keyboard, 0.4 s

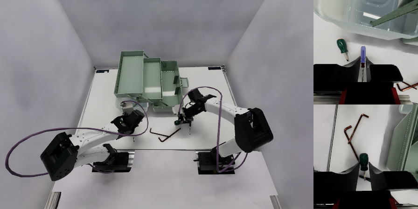R 131 777 333, -69 71 -15, -21 0 98, 28. L -179 789 342, -16 68 72, 98 1 21, 16. Camera 854, -2 86 51, 100 2 0

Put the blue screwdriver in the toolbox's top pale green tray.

R> d8 r58 w22 k3 e15 j2 x10 L> d2 r87 s12 k7 j2 x15
